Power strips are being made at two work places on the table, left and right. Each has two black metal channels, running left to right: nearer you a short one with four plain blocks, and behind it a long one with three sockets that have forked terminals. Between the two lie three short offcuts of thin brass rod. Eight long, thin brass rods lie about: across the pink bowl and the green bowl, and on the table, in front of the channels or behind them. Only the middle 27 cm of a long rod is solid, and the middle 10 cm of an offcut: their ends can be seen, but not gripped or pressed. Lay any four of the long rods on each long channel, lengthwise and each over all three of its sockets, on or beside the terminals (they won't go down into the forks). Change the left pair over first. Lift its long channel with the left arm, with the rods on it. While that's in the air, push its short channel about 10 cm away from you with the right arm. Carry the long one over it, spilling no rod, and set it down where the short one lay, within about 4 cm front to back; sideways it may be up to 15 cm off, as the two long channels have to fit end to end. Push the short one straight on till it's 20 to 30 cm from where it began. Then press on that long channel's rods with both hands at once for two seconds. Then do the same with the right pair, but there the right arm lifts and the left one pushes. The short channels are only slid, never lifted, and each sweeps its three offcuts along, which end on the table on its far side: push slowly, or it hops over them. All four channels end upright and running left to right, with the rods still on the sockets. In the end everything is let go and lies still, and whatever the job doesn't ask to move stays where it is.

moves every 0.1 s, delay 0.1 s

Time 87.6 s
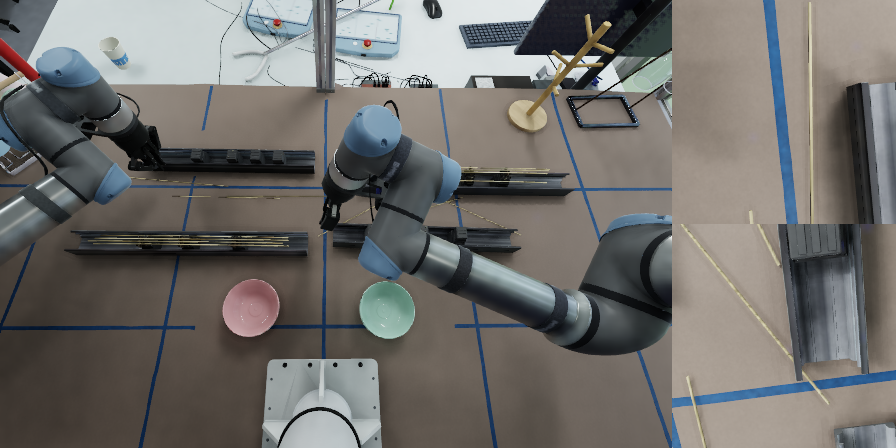C569 R502669322475597503490501401088 L389683357500600500507500600015

R514499473499490499500
R508500483499494499500
R505501490499497500500
R503501493
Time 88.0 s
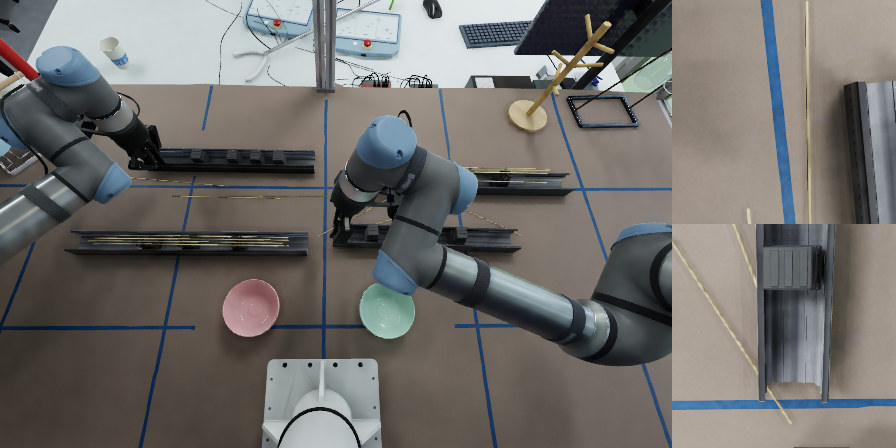C569 R506668315476597500500500400088 L389682358500600500507500600015

R502502495
R501502496
R500502497
R500501498
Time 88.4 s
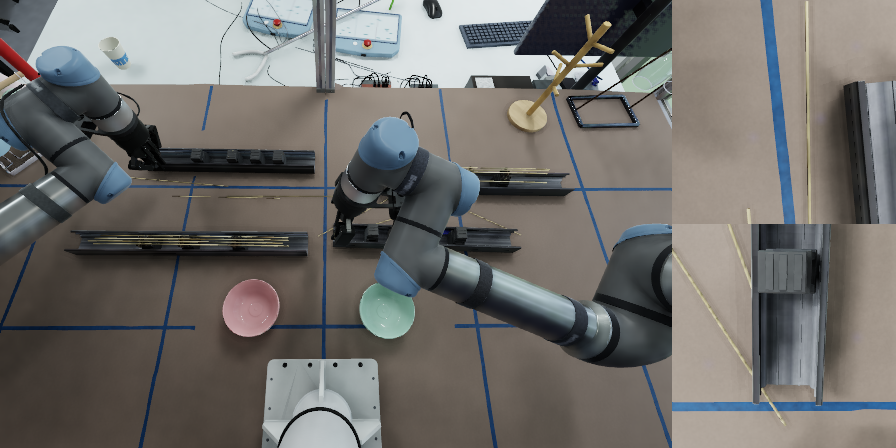C569 R506668314476597500501500400088 L389682358500600500507500600015

hold
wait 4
L500506500
L500512500
L500529501
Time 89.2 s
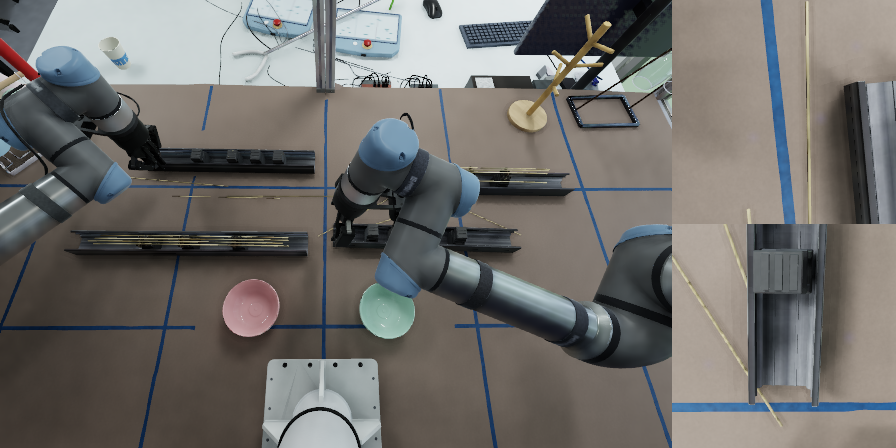C569 R506669313476597499501499400088 L389683358500600500507500600015

L500544501
L501553501
L501557501
L501551501
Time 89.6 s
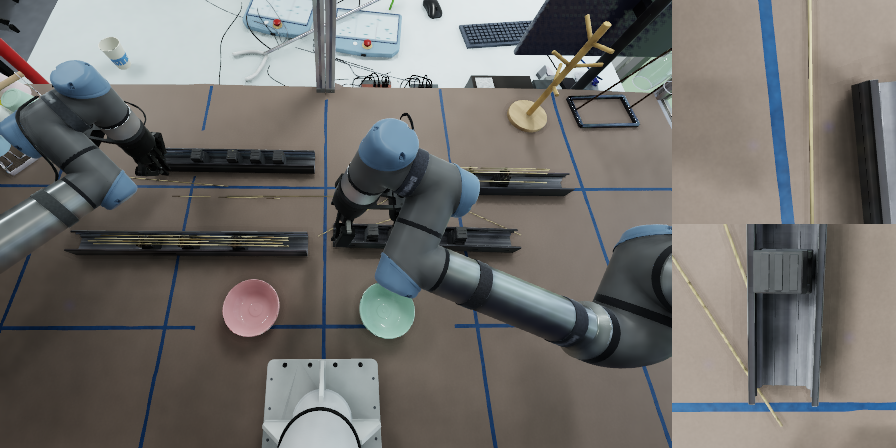C569 R506669313476597499501499400088 L389691358500600500507500600015

L501543500
L501531500
L502521500
L502513500
